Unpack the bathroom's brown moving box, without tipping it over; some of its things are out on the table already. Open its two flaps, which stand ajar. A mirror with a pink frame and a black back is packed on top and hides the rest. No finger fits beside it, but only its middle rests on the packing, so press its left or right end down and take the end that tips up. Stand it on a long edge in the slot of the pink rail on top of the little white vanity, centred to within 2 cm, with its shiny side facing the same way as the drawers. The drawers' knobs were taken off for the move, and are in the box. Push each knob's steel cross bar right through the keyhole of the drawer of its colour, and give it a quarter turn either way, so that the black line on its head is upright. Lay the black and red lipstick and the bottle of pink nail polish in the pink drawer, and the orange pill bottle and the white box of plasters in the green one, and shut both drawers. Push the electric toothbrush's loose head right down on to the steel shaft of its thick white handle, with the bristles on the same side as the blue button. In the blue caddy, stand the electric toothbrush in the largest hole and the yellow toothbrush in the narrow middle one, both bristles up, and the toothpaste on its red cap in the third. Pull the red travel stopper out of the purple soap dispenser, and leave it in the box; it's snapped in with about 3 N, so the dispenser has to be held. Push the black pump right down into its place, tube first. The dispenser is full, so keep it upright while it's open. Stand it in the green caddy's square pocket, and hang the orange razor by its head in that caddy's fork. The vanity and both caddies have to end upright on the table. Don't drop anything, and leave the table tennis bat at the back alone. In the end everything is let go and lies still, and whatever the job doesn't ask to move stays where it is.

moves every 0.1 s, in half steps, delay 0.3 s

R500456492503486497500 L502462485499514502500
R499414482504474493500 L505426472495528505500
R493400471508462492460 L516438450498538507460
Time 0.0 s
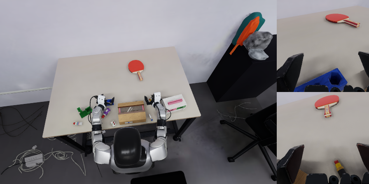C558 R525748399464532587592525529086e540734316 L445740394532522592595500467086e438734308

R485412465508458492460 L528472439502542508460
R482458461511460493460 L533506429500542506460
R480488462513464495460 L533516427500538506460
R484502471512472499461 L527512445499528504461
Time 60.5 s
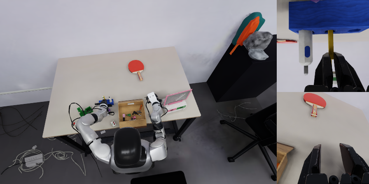C558 R529735393489539591590465526030e537735315 L439746389487552584401498485007e428694321

L500512502
L500510502
L500504500
L500504498
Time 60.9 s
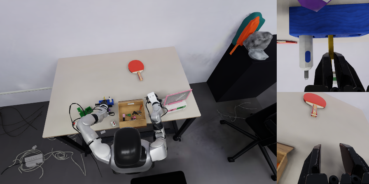C558 R529735393489539591590465526030e537735315 L439748389487552584401498485007e429695321

L501504498
L501504498
L501504498
L501504498
L501504498
L501504498
L501504498
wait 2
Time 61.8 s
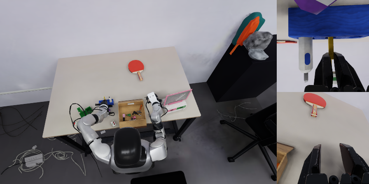C558 R529735393489539591590465526030e537735315 L439748390487551585401498485007e429696322

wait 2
L500502500498500500514
L500502500498500500513
L500502500498500499509
L497494503
L497494503
L497492505
L501478487
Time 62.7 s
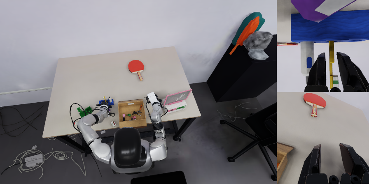C558 R529735393489539591590465526030e537735315 L440750389487553584401498486018e429696322

L503462470
L499456447500490498518
L493460434495482495518
L481478441492472492509
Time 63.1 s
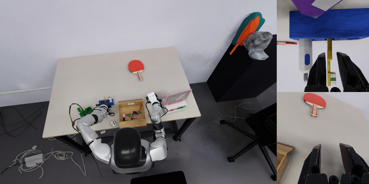C558 R529735393489539591590465526030e537735315 L438746387486552584401499484018e427694320

L474494455491466490500
L468504465490462486500
L463500468490460486500
L461502469490460486500
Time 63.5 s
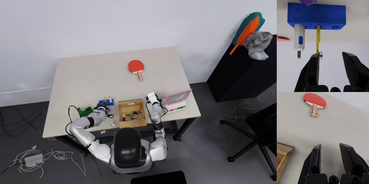C558 R529735393489539591590465526030e537735315 L435741378477555580404501471035e423689315

L463502468491460488500
L461504469491460488500
L460504467490460486500
L460506467490460486500e488508487
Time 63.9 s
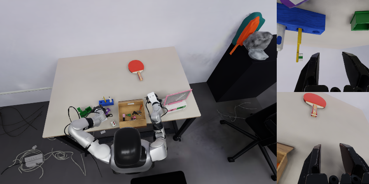C558 R529735393489539591590465526030e537735315 L427742373462562569415505448035e421688313

L459508467490460486500e490510486
L460512467490460486500
L460514465490460486500
L457520462488460487500
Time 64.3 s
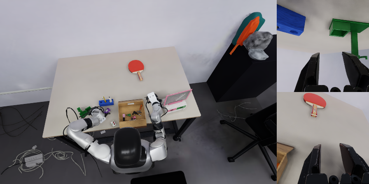C558 R529735393489539591590465526030e537735315 L418743366450570552433507426035e420689310

L455522460488460487500
L454524458488460485500
L456526458488460485500
L459524461488462485500
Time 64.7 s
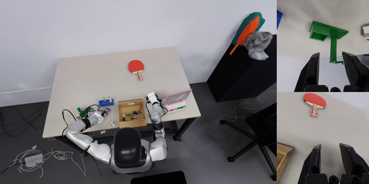C558 R529735393489539591590465526030e537735315 L411746360446577534454507411035e418690308

L464522466488468487500
L472520470491474490500
L483512482494484493500
L486510485495486495500
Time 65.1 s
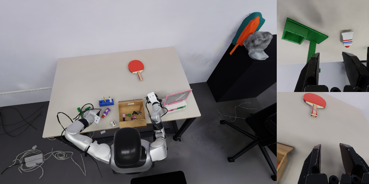C558 R529735393489539591590465526030e537735315 L404749354447583518473504404035e418690307

L486510485495488495500
L485512483495488495500
L488510487497490495500
L488510487497488495500
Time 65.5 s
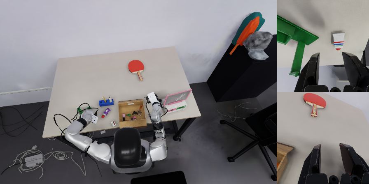C558 R529735393489539591590465526030e537735315 L399751351449585509485501401035e417691307

L488510487497490495500
L488510487495490495500
L491508490495494497500
L494504493
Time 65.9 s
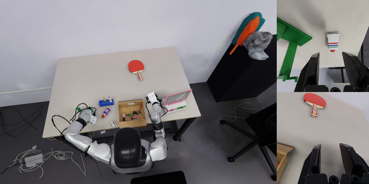C558 R529735393489539591590465526030e537735315 L398753349451587504491500400035e417692307

L499504496
L501504496
L499504496
L499502496
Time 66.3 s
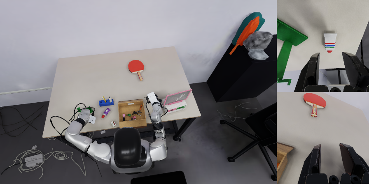C558 R529735393489539591590465526030e537735315 L396753348452588502494499400035e417692307

hold
hold
hold
hold
L492516500500498500500
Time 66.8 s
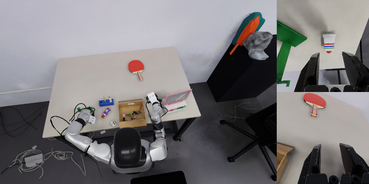C558 R529735393489539591590465526030e537735315 L396754347452588501494498400035e417693307

L484530502502496501500
L481534505
L483526506
L487518505
L488516503502498500500
L490514502
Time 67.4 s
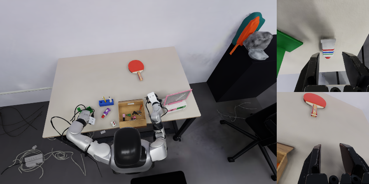C558 R529735393489539591590465526030e537735315 L394759347451587500496497400035e418695308

L492510502
L492510502
L492512502
L492512502
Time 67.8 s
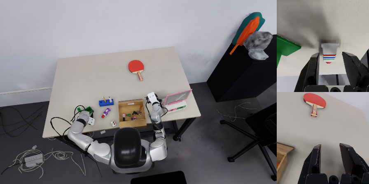C558 R529735393489539591590465526030e537735315 L392762347452587500497498400035e418697309

L495506503500500500494
L497500503500500500494
hold
hold
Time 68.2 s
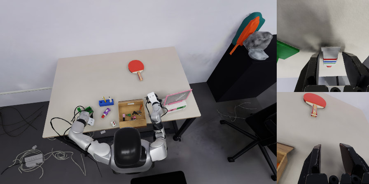C558 R529735393489539591590465526030e537735315 L391764347452588500497498400033e419699310

hold
hold
L498500499500500502470
L498500499500500502470
L498500500500500502479
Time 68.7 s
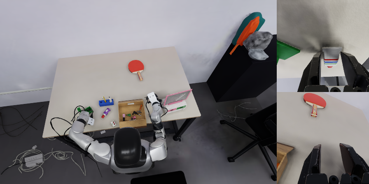C558 R529735393488539591590465526030e537735315 L391764348452588500497498400030e419699310

L500500500500500500479
L500500500500500500479
hold
hold
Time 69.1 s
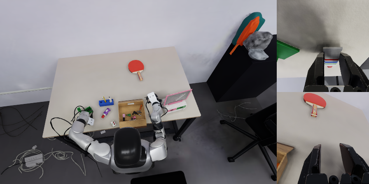C558 R529735393488539591590465526030e537735315 L391764348451587500497498400021e418697309

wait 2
L507460504505496495490
L512420507510494489490
L524424514516488481490
L537450517519488477490
L545466522524484471490
L542464526527480470490
L542464528527480468490
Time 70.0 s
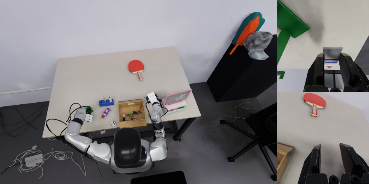C558 R529735393488539591590465526030e537735315 L393752350459591505504507400021e416692305

L543462530527480468490
L543464530529482468490
L546466534529482468490
L547470537529484468490
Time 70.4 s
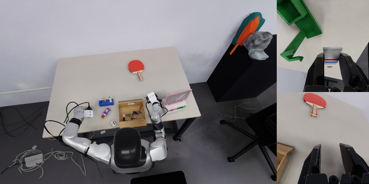C558 R529735393488539591590465526030e537735315 L399745353474595515520521404021e415690303

L547470539528486466490
L546474542528486464490
L546478542527488462490
L545486546525488462490
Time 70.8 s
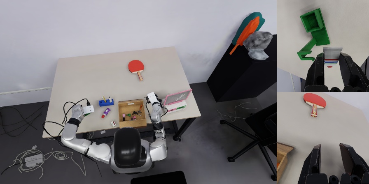C558 R529735393488539591590465526030e537735315 L405741358489595528535530411021e415689301

L545490548525490462490
L546492552527492460490
L546494552526492458490
L545492554526490458490
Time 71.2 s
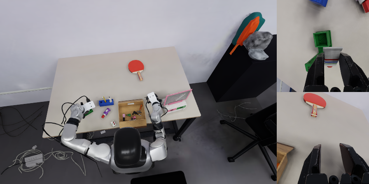C558 R529735393488539591590465526030e537735315 L412739365506591541549533419021e415690302

L543490553524488459490
L538488552524486459490
L533488549522484459490
L531484548521482460490
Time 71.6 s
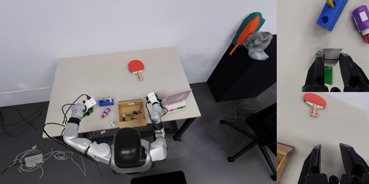C558 R529735393488539591590465526030e537735315 L418740371522583552560531426021e416693304

L526482545521478460490
L523482542517476463490
L520482538515474463490
L518482537515474461490e506528507
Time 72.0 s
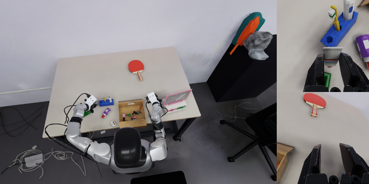C558 R529735393488539591590465526030e537735315 L424741379533570563573523436021e417697307

L515486533513474462490e505530505
L511482526510482473490
L505486521508488483490
L503500514505492488490
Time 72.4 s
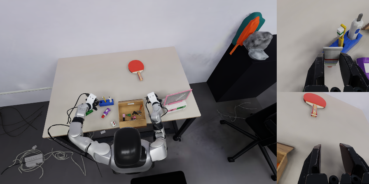C558 R529735393488539591590465526030e537735315 L427741384536558573586510449021e418701308

L505506511505492488490
L505504511508494490490
L505502511508494490490
L505502511508494490490
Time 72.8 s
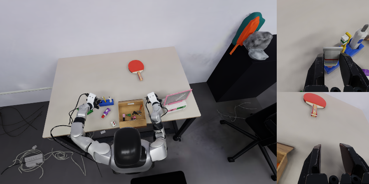C558 R529735393488539591590465526030e537735315 L428742387536553577590502456021e419704309

L504498509506494490490
L504494507505498495490
L501492506
L503492503
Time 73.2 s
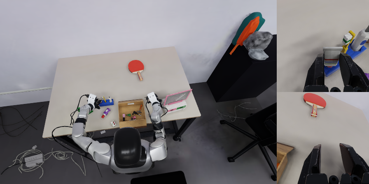C558 R529735393488539591590465526030e537735315 L429745388535550579592499460021e420707310

L503492503
L505492503
L502492501
L502496501
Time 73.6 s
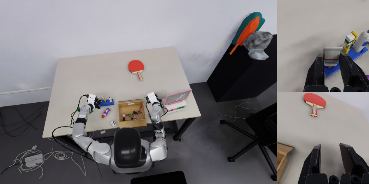C558 R529735393488539591590465526030e537735315 L428744388534549580592499461021e420707310

hold
hold
hold
hold
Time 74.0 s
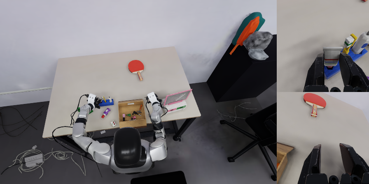C558 R529735393488539591590465526030e537735315 L428744389535548580592499461021e420707310

L502506500
L502512500497500497490
L502510500
L498510500
L496512499
L496514499
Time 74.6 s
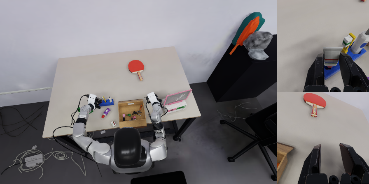C558 R529735393488539591590465526030e537735315 L429745389536548580592497460021e420708310

L496514499
L498518499
L498522499
L500500500500500500490
